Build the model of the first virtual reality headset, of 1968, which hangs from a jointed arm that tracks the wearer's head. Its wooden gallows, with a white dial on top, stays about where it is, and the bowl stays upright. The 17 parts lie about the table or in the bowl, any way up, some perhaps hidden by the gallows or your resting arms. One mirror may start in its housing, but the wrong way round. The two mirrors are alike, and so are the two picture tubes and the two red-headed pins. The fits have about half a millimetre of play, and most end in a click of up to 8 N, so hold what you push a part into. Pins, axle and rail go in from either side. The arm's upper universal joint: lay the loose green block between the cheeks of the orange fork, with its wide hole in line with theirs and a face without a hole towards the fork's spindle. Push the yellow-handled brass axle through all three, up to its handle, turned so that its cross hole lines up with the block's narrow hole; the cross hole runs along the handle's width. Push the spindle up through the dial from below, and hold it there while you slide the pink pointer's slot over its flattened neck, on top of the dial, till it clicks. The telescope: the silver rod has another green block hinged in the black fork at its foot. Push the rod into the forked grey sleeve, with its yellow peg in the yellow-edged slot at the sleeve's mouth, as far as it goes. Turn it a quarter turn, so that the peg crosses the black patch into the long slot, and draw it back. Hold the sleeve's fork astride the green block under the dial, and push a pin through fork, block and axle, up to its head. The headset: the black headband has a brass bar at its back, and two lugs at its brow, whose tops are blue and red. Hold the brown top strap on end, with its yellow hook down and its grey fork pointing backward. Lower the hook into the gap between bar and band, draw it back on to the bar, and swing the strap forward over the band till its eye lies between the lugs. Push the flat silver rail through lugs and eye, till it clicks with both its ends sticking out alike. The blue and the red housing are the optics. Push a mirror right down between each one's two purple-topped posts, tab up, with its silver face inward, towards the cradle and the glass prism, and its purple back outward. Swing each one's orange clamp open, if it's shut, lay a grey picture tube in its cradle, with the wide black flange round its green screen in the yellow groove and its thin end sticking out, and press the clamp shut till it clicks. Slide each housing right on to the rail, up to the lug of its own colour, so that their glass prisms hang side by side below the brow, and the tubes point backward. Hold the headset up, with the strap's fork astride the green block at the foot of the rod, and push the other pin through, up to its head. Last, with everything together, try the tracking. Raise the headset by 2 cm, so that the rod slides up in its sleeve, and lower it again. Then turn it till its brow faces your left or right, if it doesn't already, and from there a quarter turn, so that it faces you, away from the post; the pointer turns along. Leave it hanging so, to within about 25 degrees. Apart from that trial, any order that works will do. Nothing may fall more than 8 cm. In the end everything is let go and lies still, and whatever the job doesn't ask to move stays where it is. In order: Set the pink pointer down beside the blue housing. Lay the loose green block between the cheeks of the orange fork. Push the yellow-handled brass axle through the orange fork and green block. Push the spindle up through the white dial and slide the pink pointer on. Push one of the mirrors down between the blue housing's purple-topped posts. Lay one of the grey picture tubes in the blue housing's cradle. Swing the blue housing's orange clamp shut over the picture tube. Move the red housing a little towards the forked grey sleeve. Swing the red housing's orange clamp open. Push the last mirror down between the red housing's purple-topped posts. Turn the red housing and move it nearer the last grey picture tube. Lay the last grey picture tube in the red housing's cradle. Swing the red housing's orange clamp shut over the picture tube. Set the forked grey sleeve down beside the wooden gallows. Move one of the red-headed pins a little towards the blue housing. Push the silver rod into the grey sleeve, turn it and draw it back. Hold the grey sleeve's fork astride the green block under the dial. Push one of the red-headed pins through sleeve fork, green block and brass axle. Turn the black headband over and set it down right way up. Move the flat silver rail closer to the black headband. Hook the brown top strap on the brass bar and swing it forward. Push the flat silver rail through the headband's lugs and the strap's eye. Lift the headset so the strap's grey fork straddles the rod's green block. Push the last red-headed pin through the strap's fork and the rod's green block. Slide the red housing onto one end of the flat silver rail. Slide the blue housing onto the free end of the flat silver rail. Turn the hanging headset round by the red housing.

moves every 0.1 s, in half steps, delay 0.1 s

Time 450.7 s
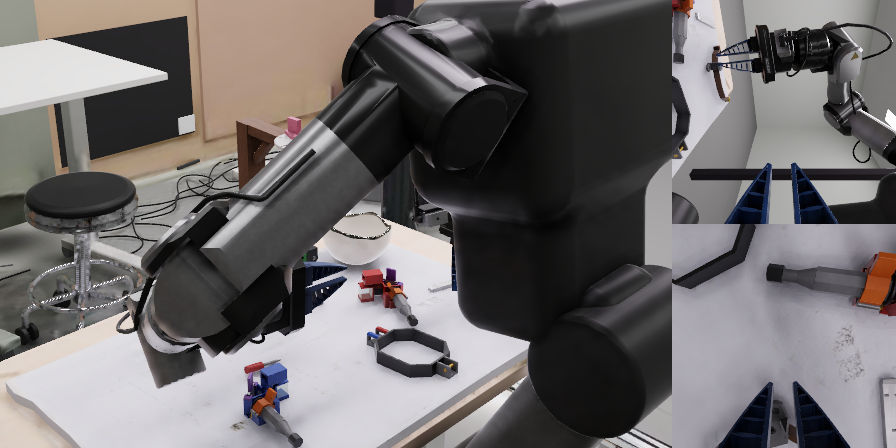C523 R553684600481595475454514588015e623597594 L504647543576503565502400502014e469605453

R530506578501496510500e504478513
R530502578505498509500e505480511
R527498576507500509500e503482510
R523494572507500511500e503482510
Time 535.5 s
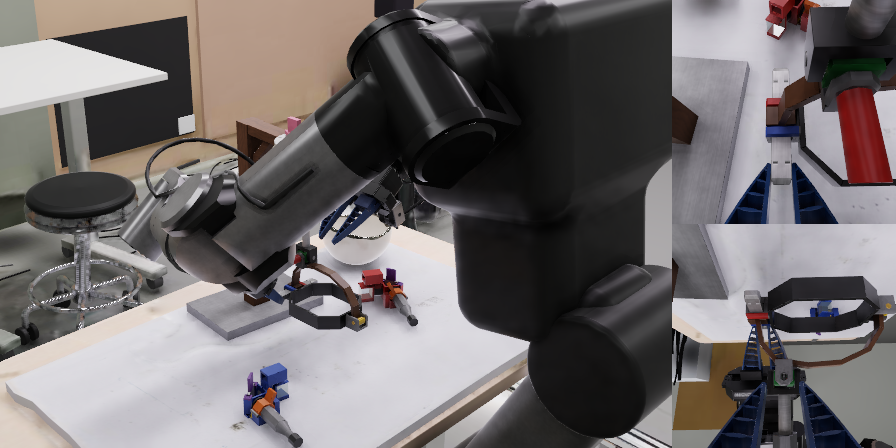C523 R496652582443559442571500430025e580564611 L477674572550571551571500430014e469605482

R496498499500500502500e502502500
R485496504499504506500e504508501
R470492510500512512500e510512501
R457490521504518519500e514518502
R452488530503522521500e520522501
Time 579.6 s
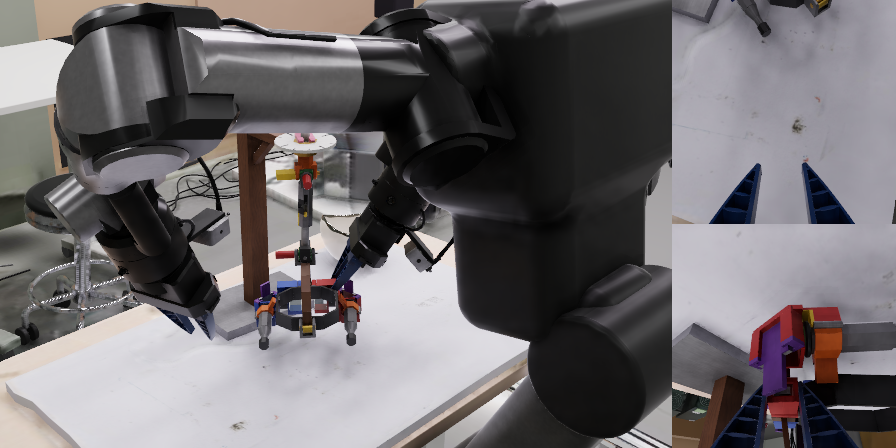C523 R498673581447585501500502400022e598624563 L456655512525587543587500451029e458552435

R507500489500520500490e511502489
R505502489500516500490e512498504
R505502493500514500490
R505500493500518500490
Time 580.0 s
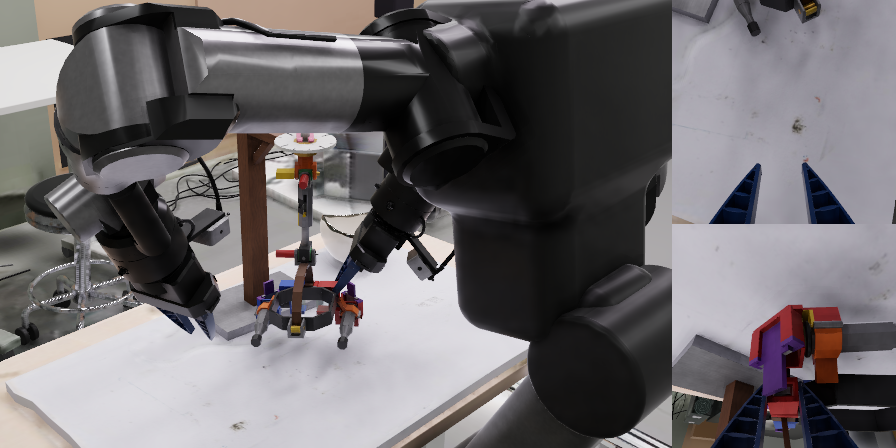C523 R499673579447585510485502401022e600625559 L456655512525587543587500451029e458552435

R505500489498520500490
R504500486498516500490e502500500
R504502488498516500490e503498508
R503500492502516498490
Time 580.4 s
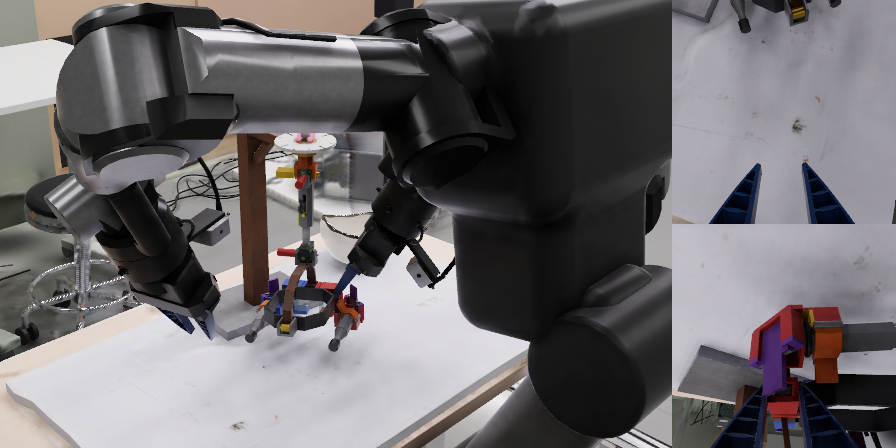C523 R499673577449585516471501404022e600626555 L456655512525587543587500451029e458552435

R503500490500518498490
R504500486498516500490
R503502492498508500490e503498510
R501502496e503496523
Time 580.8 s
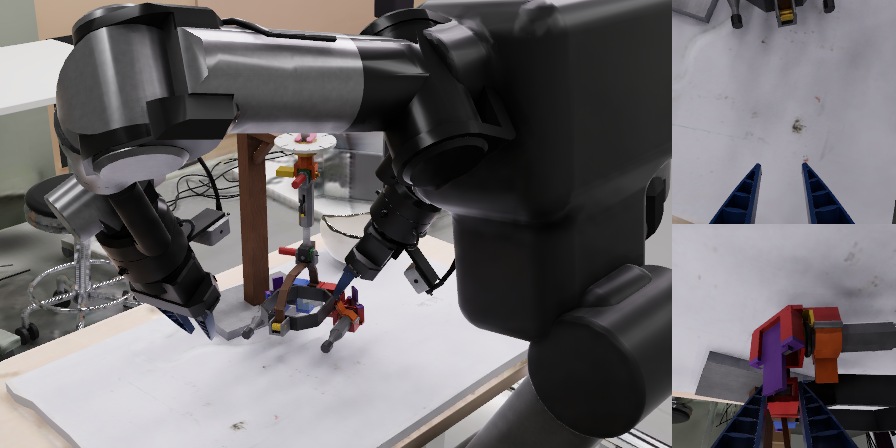C523 R500673576451585521462501408022e599626553 L456655512525587543587500451029e458552435

hold
hold
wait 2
R502500500500500500514 L507498511499504504500
R502500502500500500512 L514498520501510510500
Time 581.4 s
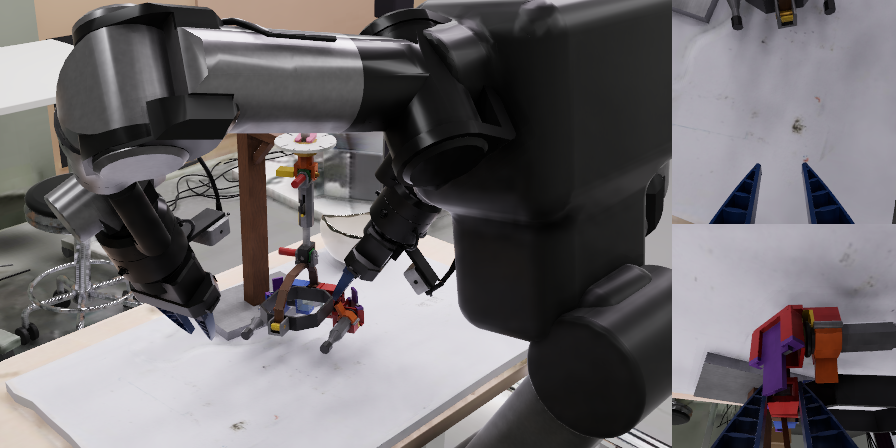C523 R500673576452585521462501408022e599626556 L456655512524587543587500450029e457552435

R500500502500500500510 L521496527500514512500
Re502494529 L521496523499512510500
Re504492535 L516496520501510508500
R506488501 L514500516499508506500
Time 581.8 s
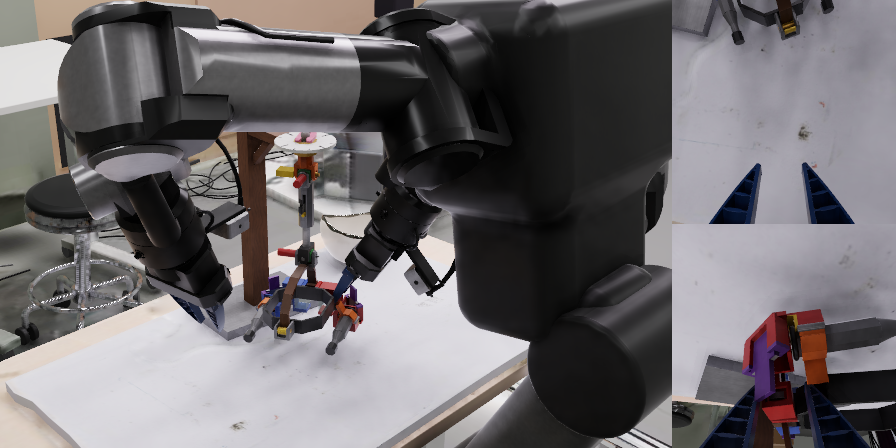C523 R500674576452585521461501408033e600625558 L459654517520589541582507444029e457552437

R512478498 L512500514499508506500
R518476498 L514498516499510506500
R518478500 L512500514499508506500
R520478499 L514500514501508506500
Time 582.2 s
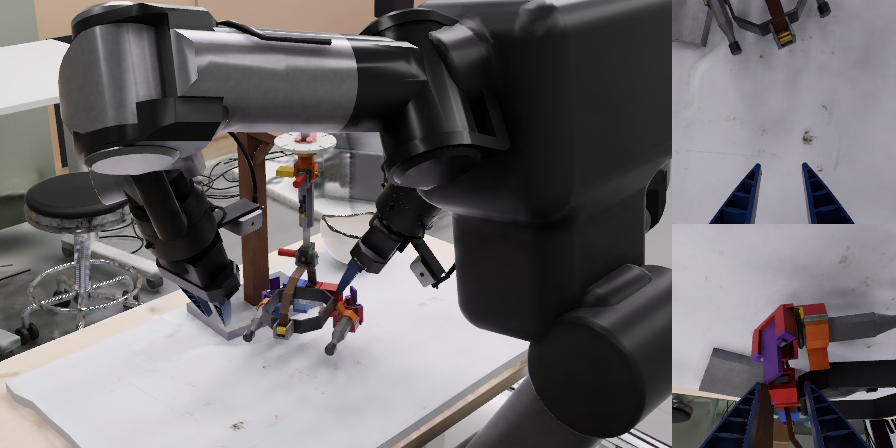C523 R503669576451585521462501407033e602625560 L461653520518590540578512439029e455553439

R520478499e516492520 L515500512499508506500
R518478500e515492522 L514498514499508506500
R514482500 L510498513499506506500
R515488508 L511500511499506506500
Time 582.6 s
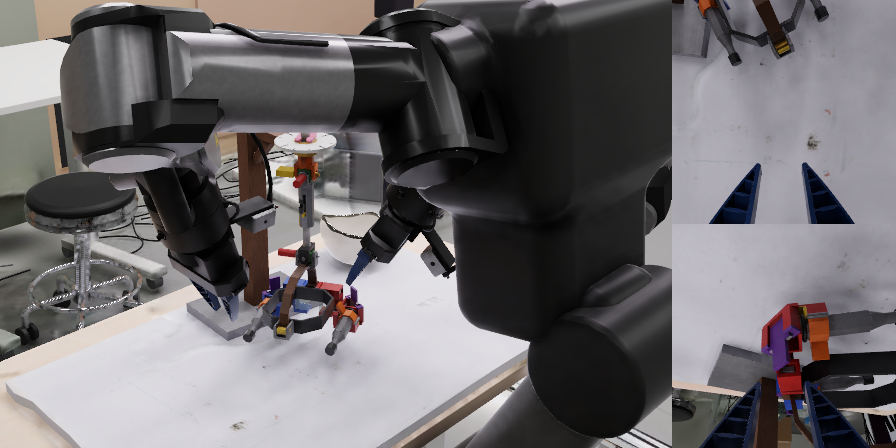C523 R506665575451585521462502407033e605624562 L463653523515591539574515435029e455553442

R520494517 L513502512499508506500
R523496523 L515502512499508506500
R522494521 L513500512499508506500
R522494521 L512500514499508506500
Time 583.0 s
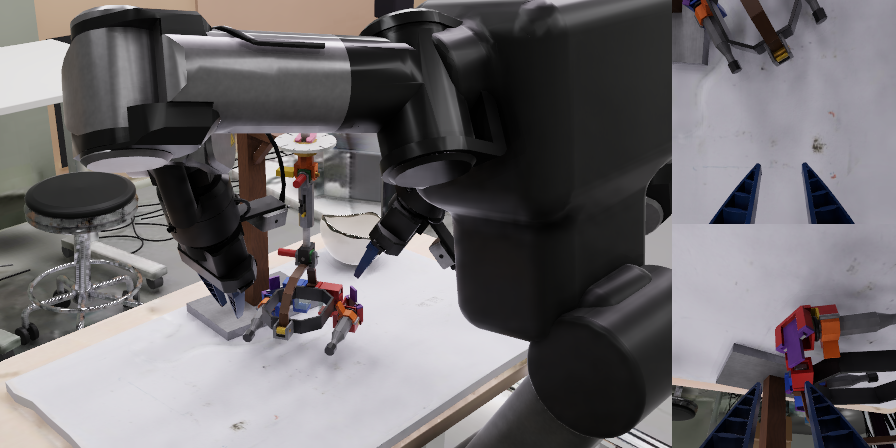C523 R510663579452585521462501407033e608623563 L465653525513592537570519431029e454554444

R522496521 L512500514499508506500
R523496523 L514500514499508506500
R522496521 L512500514499506504500
R522496521 L512500514499508504500
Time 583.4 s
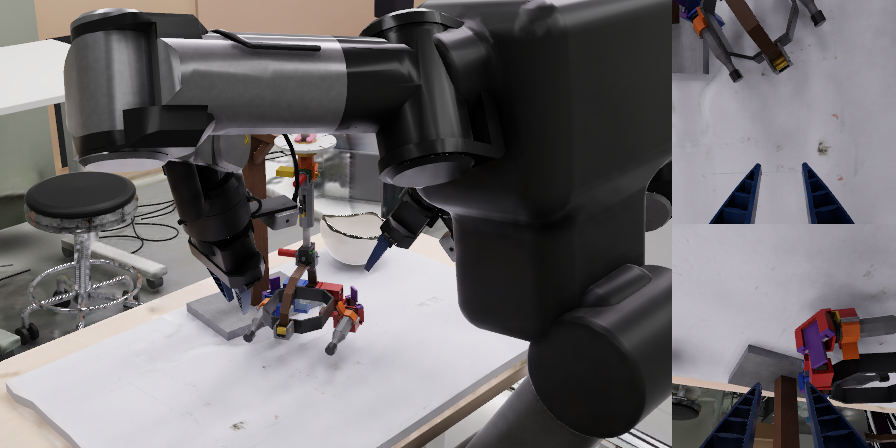C523 R515662583452585521462501407033e612621565 L467652528511593536566521428029e453555447

R522496521e522492505 L510500513499508506500
R521494523e522492505 L512500514499508506500
R522494521 L514500514499508506500
R522494521 L512500516499508506500
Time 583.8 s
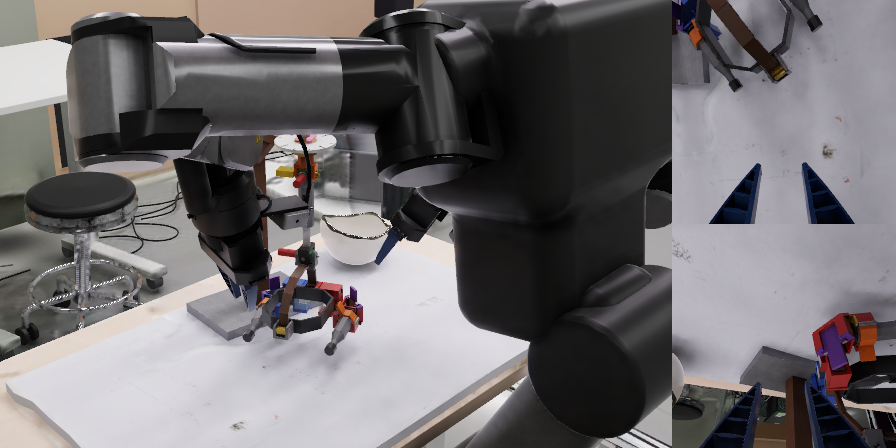C523 R518662587452585521462501407033e616620566 L469653530508593535561523424029e452556450

R522496521 L512500516499508506500
R520496521 L512500516499506506500
R520496521 L514498514499508506500
R520494521 L512500514499508506500
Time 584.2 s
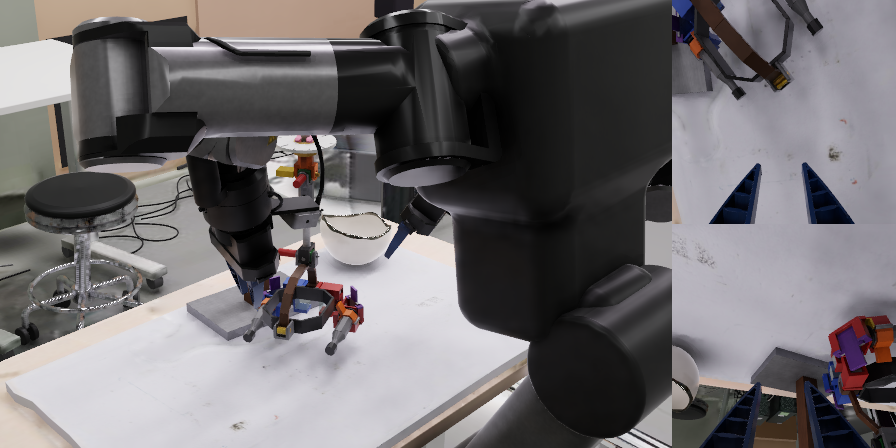C523 R522661591452585521462501407033e620618567 L471653533506594534556525421029e451558453

R522494521 L512500516499508506500
R522494521 L514502514499508506500
R522496521 L514502514499508506500
R520494521 L513502512497508506500
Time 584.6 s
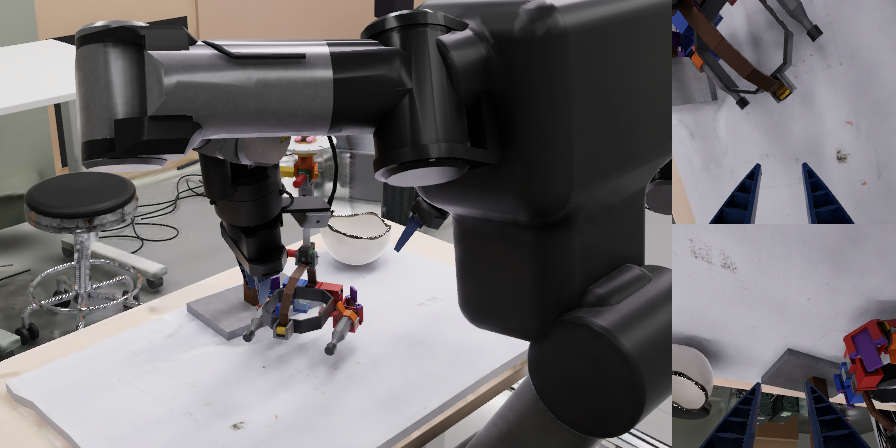C523 R526660595452585521462501407033e624616569 L473653536503594533550527418029e450559458

R522494521 L513502512497508506500
R521494523e518488502 L512502514499508506500
R520496521e516490502 L513504512499506504500
R518496518 L513504512498506504500
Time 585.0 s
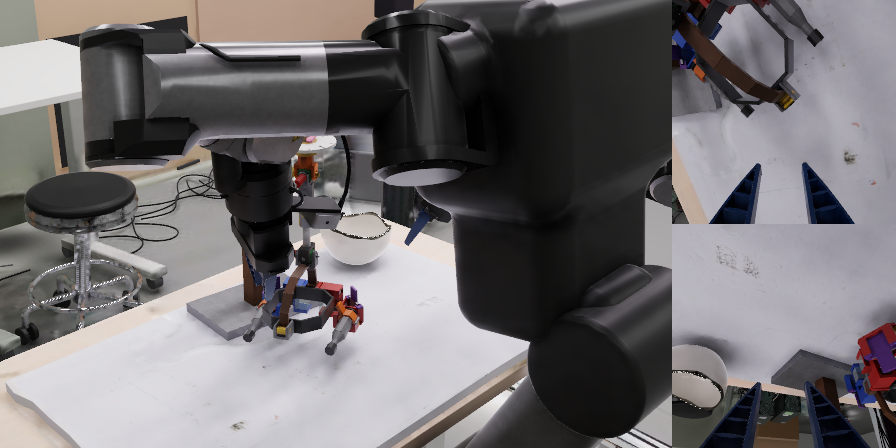C523 R531659600451585521462502407033e628613569 L475653539500595532544529415029e450561463

R520494521 L513504512497508506500
R521494523 L510504513497508506500
R522494521 L511506511497508506500
R522496521 L511506511497508506500
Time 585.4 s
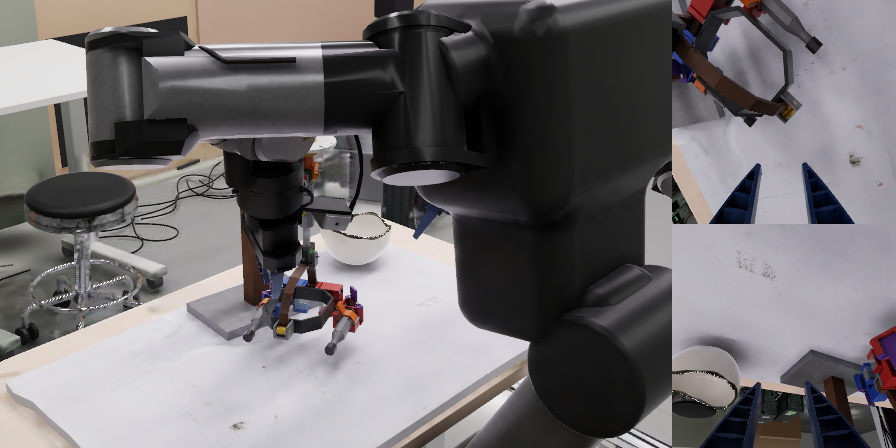C523 R535658604451585521462502407033e632610570 L477653541498595531538529412029e450563468

R520496521 L511506511497506506500
R520496521 L510504513497506506500
R520494521 L511504511497508506500
R511496511 L514506516497510508500
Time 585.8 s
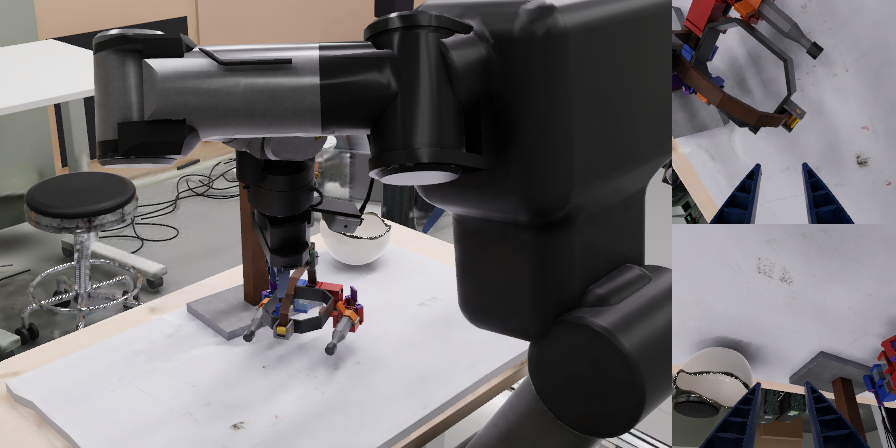C523 R539657608451585521463502407033e635608571 L479654543496596529533529410029e450564473

R503498504 L516508520497512510500
L519508523497512510500
L518508520495512509500
L516506518497510508500
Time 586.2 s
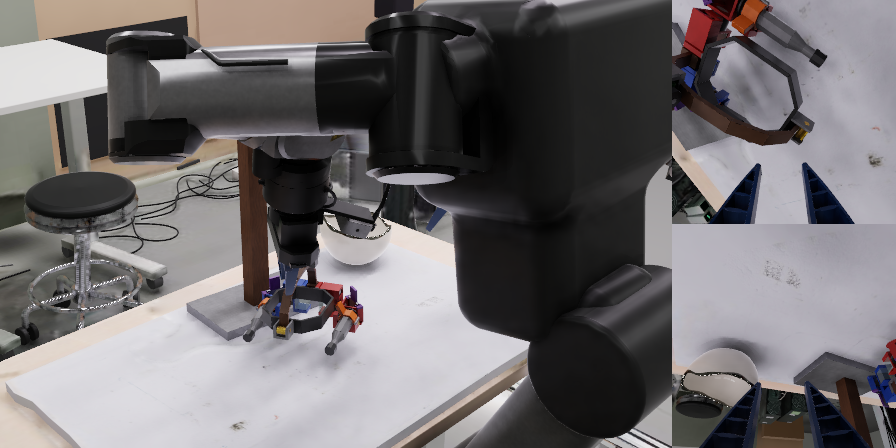C523 R540657609452585521462502407033e636607571 L482655547492596528524529407029e452566480

L516506518497512508500
R496500498 L516508518495512509500
R496500498 L518508520495512509500
L519508523495514509500e519488555
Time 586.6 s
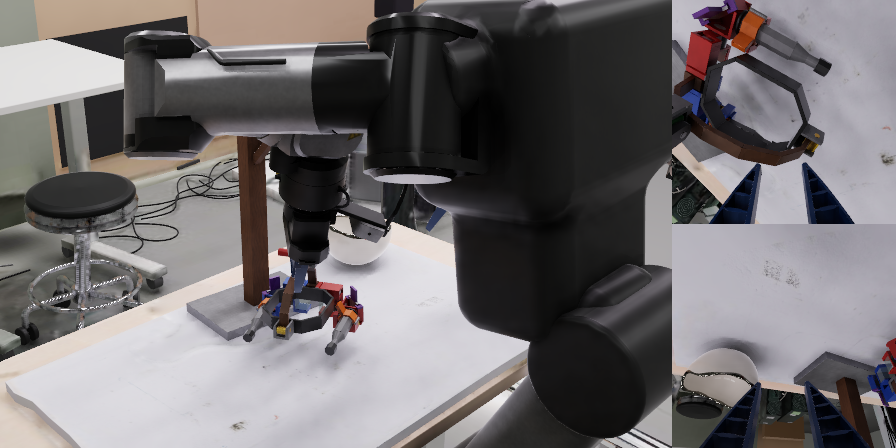C523 R540657609452585521462501408033e636607571 L486656552488596526513527405029e455567490

L516506518495512509500e518482549
L514504518495510509500
L516508518495510509500
L518508520493512509500
